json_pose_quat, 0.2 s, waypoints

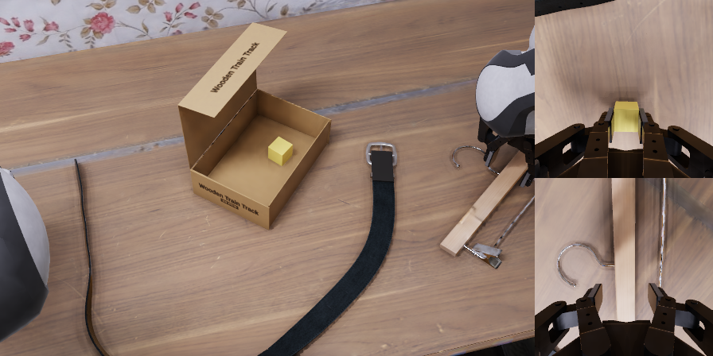R 543 -399 60, -1 0 -100, -83 -56 1, 51. L 565 389 47, 1 -1 -100, -99 15 -1, 24. Camera 20 115 871, 58 -14 -80, -24 -97 0
{"right": {"position": [0.543, -0.399, 0.060], "rotation": [0.002, 0.883, -0.469, -0.002], "gripper": 0.051}, "left": {"position": [0.565, 0.389, 0.047], "rotation": [0.000, -0.653, 0.758, -0.005], "gripper": 0.024}}

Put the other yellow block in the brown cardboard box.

{"right": {"rotation": [0.002, 0.884, -0.467, 0.000]}, "left": {"position": [0.556, 0.350, 0.107], "rotation": [-0.006, -0.657, 0.754, 0.001], "gripper": 0.000}}
